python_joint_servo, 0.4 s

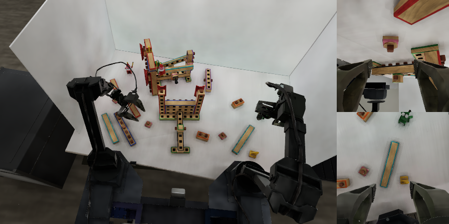R joints -20 -32 42 2 68 -1, 221 -357 254, 18 -6 -98, -34 -94 -1, 54. L joints 10 29 27 -42 68 148, 307 210 70, -25 -66 -71, 94 -35 -1, 61. Camera -197 31 996, 50 3 -87, 7 -100 1
right.servo_j([-0.352, -0.560, 0.727, 0.028, 1.190, -0.020])
right.gripper.move(0.054)
left.servo_j([0.173, 0.501, 0.468, -0.728, 1.192, 2.575])
left.gripper.move(0.061)

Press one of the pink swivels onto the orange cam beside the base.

left.servo_j([0.163, 0.531, 0.485, -0.742, 1.173, 2.595])
